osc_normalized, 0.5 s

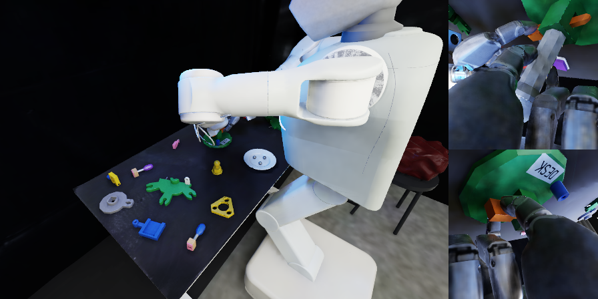R 513 -35 37, 8 37 -92, -99 10 -4, 9, tips -42 -85 197, -42 -104 198, -26 -76 100, -5 -78 93, 13 -85 83. L 512 7 92, 3 -50 -87, 100 3 1, 22, tips -41 81 195, -42 112 196, -25 77 99, -4 79 94, 15 84 84. Camera -80 660 622, 51 -60 -62, -77 -64 0

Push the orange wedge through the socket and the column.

[0.012, -0.021, -0.006, -0.019, -0.002, -0.028, 0.73, -0.006, 0.010, 0.005, 0.000, 0.000, 0.000, 0.000, 0.000, 0.000, 0.000, 0.000, 0.000, 0.000, 0.000, 0.000, 0.011, 0.019, 0.000, -0.002, 0.002, -0.005, 0.73, 0.000, 0.000, 0.000, 0.000, 0.000, 0.000, 0.000, 0.000, 0.000, 0.000, 0.000, 0.000, 0.000, 0.000, 0.000]
